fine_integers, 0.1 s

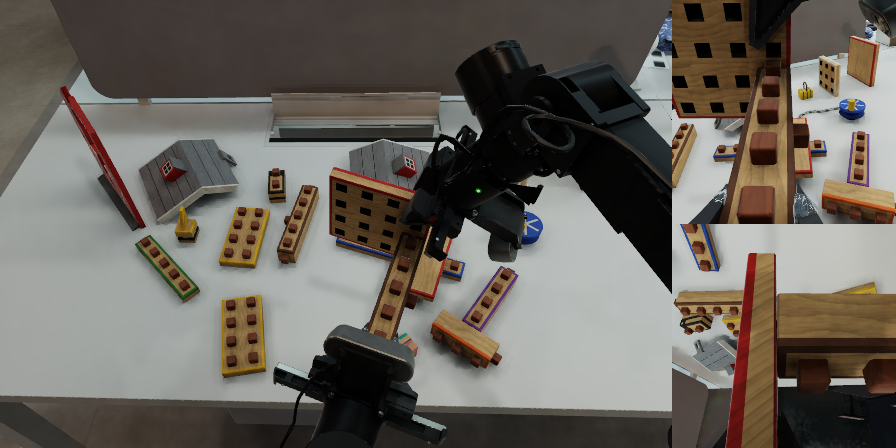R 387 -64 259, 26 51 -82, -94 34 -8, 16. L 245 -25 210, 94 -32 -12, -33 -94 -9, 31. Camera -1 -1 701, 64 4 -77, 2 -100 -3
38709,-6420,25853,-15038,20898,3767,1555,24529,-2454,20981,21942,-4623,19744,3139

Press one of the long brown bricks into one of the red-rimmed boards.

38013,-5728,25946,-15053,20803,4079,0,24807,-2169,20595,22208,-4733,19879,0
